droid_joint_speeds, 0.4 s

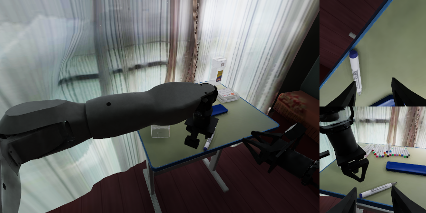R joints 16 -30 -12 135 -35 -32 20, 486 -220 157, 82 56 -9, 57 -82 0, 45. L joints 83 23 -89 -94 -28 -47 73, 583 -95 69, 19 -12 -97, 50 87 -1, 46. Torso joints -520. Base. Camera 154 61 536, 80 0 -60, 0 -100 -1

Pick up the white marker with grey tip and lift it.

[0.00, 0.00, 0.00, 0.00, 0.00, 0.00, 0.00, 0.50, -0.02, -0.23, -0.05, 0.27, -0.25, 0.01, -0.20, 0.56, 0.000, 0.000, 0.000, 0.000]
